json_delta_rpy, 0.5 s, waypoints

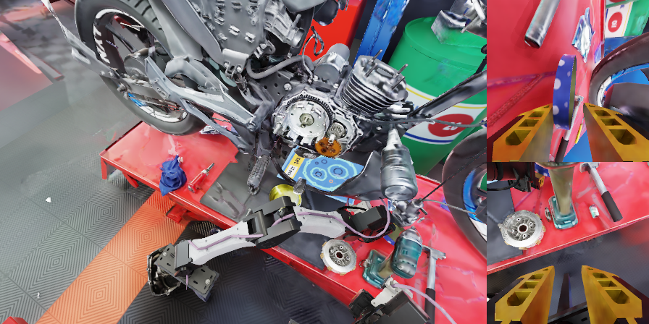R 148 -289 130, 55 -18 -81, -31 -95 1, 36. L 435 -306 63, 59 -60 -54, 39 -38 84, 36. Camera -91 -38 838, 55 31 -78, 49 -87 0

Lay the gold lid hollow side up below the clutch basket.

{"right": {"position": {"x": -0.2, "y": -0.9, "z": 0.0}, "rotation": {"roll": -0.2, "pitch": -0.2, "yaw": -0.4}, "grip": 0.40}, "left": {"position": {"x": -23.1, "y": 32.0, "z": -13.3}, "rotation": {"roll": 1.1, "pitch": 2.1, "yaw": 2.0}, "grip": 0.40}}
